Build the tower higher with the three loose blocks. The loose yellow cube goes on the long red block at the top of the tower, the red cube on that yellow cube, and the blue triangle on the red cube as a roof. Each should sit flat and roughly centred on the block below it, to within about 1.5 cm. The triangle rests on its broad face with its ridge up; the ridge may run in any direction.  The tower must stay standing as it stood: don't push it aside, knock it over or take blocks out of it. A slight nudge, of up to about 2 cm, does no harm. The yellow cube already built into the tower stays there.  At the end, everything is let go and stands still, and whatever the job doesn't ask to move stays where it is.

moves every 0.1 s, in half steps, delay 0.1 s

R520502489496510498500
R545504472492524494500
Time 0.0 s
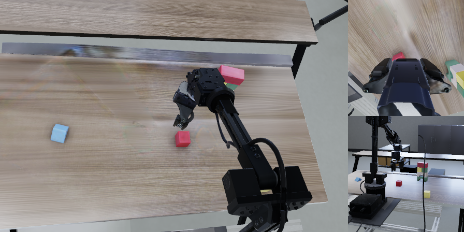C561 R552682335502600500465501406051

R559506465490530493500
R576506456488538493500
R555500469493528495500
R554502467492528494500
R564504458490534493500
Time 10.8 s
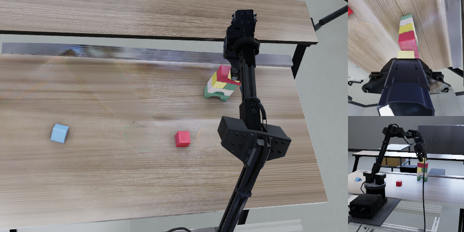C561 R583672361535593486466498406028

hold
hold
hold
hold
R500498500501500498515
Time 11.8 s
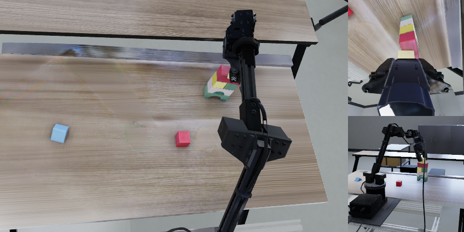C561 R583671361535593487466499406042

hold
R501478498500500500510
R500454500500500500510
R483440475501492507505
R462438451503482514500
R454460441504480515500
R450486444507482514500
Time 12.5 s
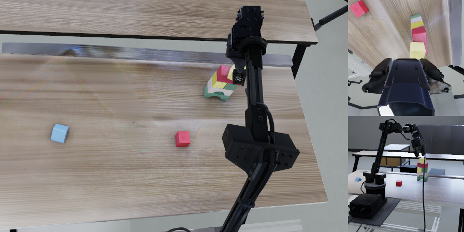C561 R581663356532594487469497405050

R451502442503482512500
R455512443503482512500
R455520448503482512500
R457524449501484513500
R460534452501484513500
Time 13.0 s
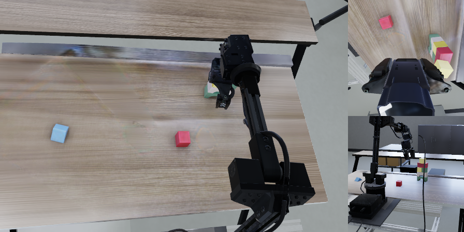C561 R568666340522597494484497401050

R464544456503482512500
R466546457503482512500
R470552463501482513500
R477554473502484512500
R482552477500488509500
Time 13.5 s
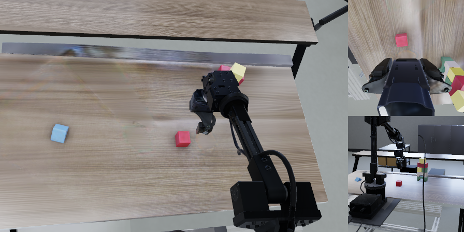C561 R560679331511599499499499400050

R486538483499490508500
R491534490499490506500
R495534496499492506500
R495530496498494506500
R498528495497496503500
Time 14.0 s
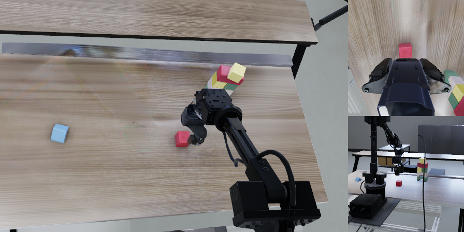C561 R558686328505600502506502400050

R500526496497496503500
R500524496497496503500
R500522496497496503500
R500522496
R500522496497498503500
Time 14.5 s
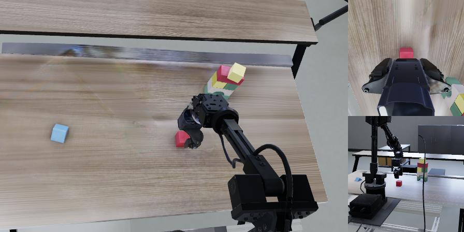C561 R557691328502600502511502401050

R500518496
R502512496
R501508498
R501506498
R501508498
R501508498
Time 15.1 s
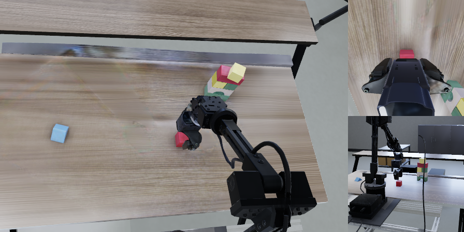C561 R556693327501600502512502401050

R501504498
hold
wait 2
R501514503
R501524507
R501526507
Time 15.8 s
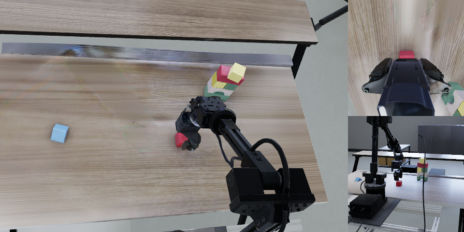C561 R556694328501600502512501401050

R500522504
R498518504
R499516502
R499514502
R500514500
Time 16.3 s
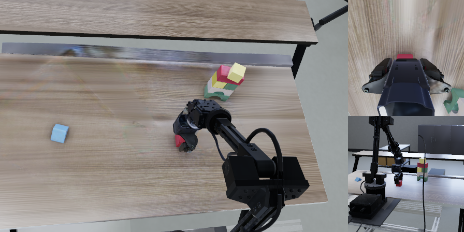C561 R556700329501600501512501401050

R500514500
R501508498500498500460
R500502500500498500460
R500500500500500500463
R500500500502500501471
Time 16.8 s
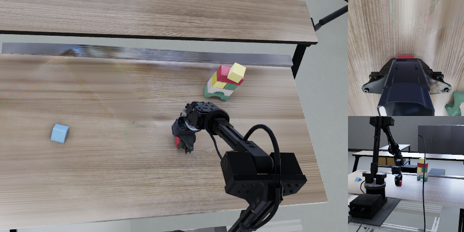C561 R556702328501600501513501401030

R500500500500500500471
R499500502500500500471
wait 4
R500476500
R500454500
R501420503500506500490
R504392511504510500490
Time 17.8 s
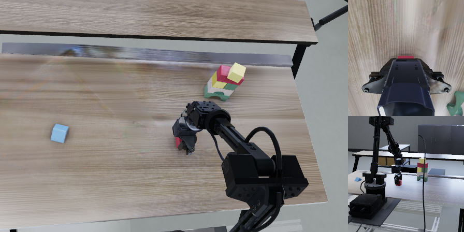C561 R556699326501600497513497401030

R516382533509516500490
R527386544507524499490
R540400559507526499490
R549412567505526498490
R552434562503524497490
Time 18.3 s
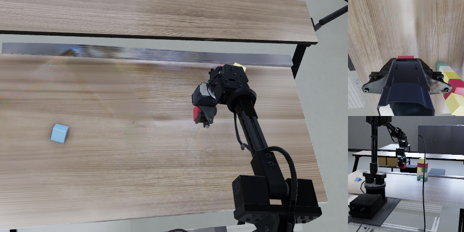C561 R560676334500600499499499400030

R548456556501522498490
R544468550498520499490
R547472553498518499490
R544478550498518499490
R540486543498516499490
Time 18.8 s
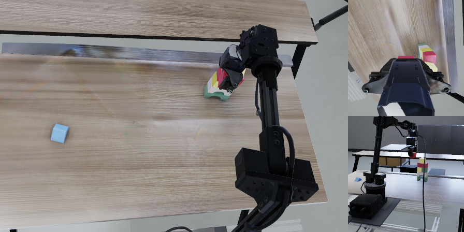C561 R571662350500600502481502402030

R531490533498514499490
R525498528498512499490
R521506522498508499490
R518506519498508499490
R516502513498508499490
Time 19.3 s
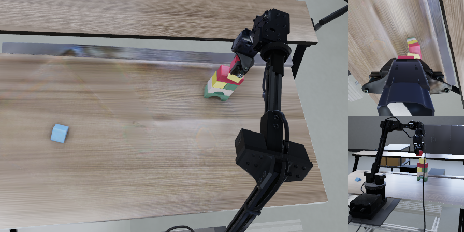C561 R577661358500600502473502404030

R512500512498506499490
R511502509498506499490
R510502511498506499490
R511500509498506499490
R509498508
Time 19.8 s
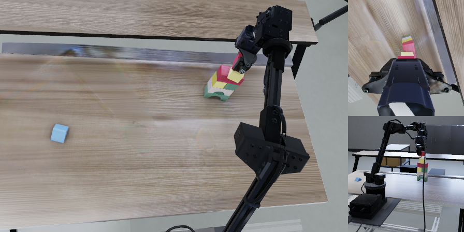C561 R579662362500600502469502405030

R506498502
R504496500
R503494499
R501496498
R501494498
R502494496
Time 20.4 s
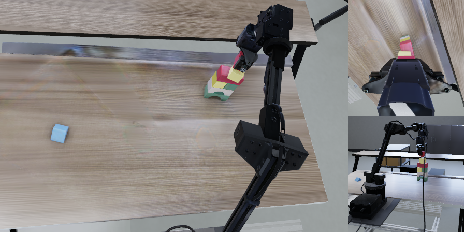C561 R580662362500600502468501405030

R503494499
hold
hold
hold
hold
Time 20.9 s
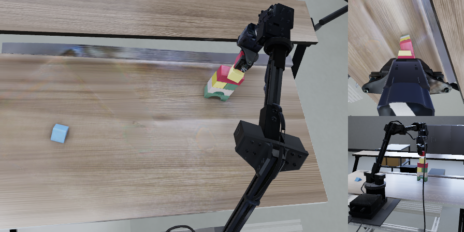C561 R580662362500600501468501405030

R500508500
R501514498
R501516498
R503518499
R502514501
R502510501
R502506501
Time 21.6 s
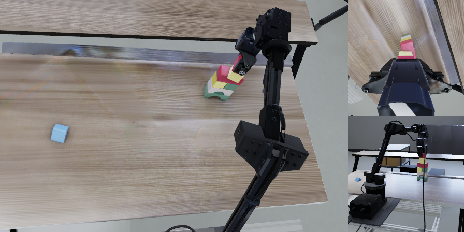C561 R581665362500600500467500406030

hold
hold
hold
hold
hold
hold
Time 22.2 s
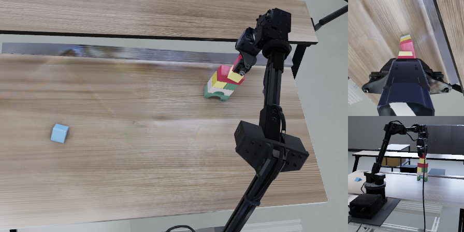C561 R581665362500600501467501406030

hold
R500502500500500500514
R500502500500500500513
R500502500500500500511
hold
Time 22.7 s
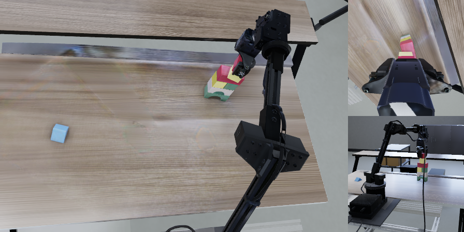C561 R581666362500600501467501406041

hold
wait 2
R500472500500502500509
R498446499500502500509
R474448491500512500505
R448462484500524500500
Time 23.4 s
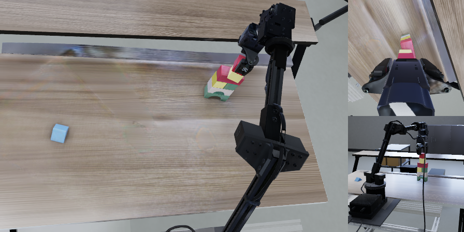C561 R581661362500600501464501407050

R435468478500520500500
R423476476503518499500
R416490472501518498500
R415498474503516499500
R439494485504508500500
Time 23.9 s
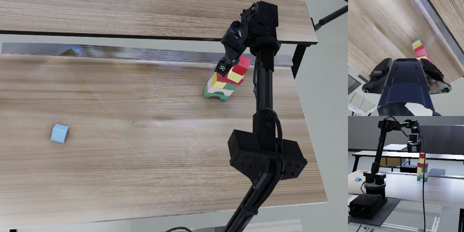C561 R569658357500600498444499417050

R442498483502510501500
R433506480502518501500
R422510475502518501500
R441502481503508499500
R441502481504508500500
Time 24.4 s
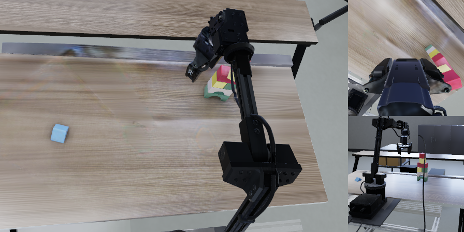C561 R554661352500600498430499429050

R431510479504518502500
R422514473502518501500
R442506479502508501500
R443508480502508501500
R433514478502520501500
